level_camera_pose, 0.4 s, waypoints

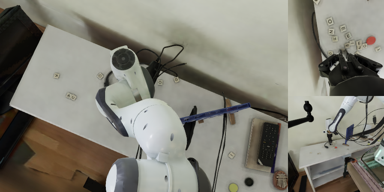R -55 1252 230, 1 100 0, -39 0 -92, 17. Camera 1266, 0 99 14, 100 0 0
R486813307501600500461500408017

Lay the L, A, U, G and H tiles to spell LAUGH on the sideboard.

R486811307500600500461500408000
